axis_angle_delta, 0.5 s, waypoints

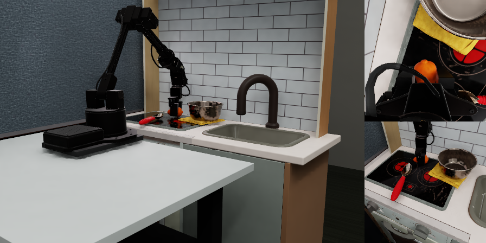R 377 77 23, 1 -1 -100, -93 -38 -1, 30. Camera -651 -768 247, 77 61 -19, 62 -78 0

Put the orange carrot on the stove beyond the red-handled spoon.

position: -0.1 0.0 -0.2; rotation: 0.14 -0.77 -0.63 0.5; gripper: 4.6
